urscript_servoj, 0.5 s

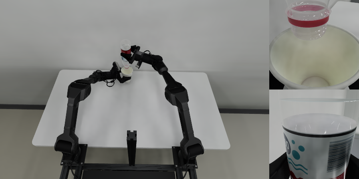R joints 18 146 -133 -80 -53 -103, 555 53 280, 34 94 6, -94 34 0, 61. L joints -10 145 -102 85 -51 -55, 545 44 73, 40 -85 -34, -90 -43 0, 74. Camera -191 -21 934, 57 1 -82, 3 -100 1
servoj([0.3189, 2.5469, -2.3161, -1.3975, -0.9334, -1.7999]) # right
rq_move(98) # right
servoj([-0.1810, 2.5228, -1.7856, 1.4799, -0.8839, -0.9683]) # left
rq_move(65) # left

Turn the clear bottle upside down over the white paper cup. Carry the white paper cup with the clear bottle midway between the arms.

servoj([0.2972, 2.7181, -2.4594, -1.4252, -1.0749, -1.8022]) # right
rq_move(203) # right
servoj([-0.1800, 2.5188, -1.7808, 1.4826, -0.8729, -0.9689]) # left
rq_move(71) # left
